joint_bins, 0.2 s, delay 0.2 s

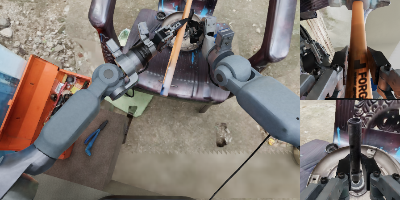R joints -14 54 -46 66 72 0 10, 734 -161 57, 85 30 -44, 30 -95 -8, 15. L joints 31 -70 19 -70 -118 15 13, 644 -111 186, 62 -78 2, -8 -4 100, 25. Camera 300 2 709, 19 -1 -98, 0 -100 1

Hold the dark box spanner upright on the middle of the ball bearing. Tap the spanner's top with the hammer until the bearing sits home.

122 125 139 145 151 123 153 0 124 135 132 120 137 124 109 0
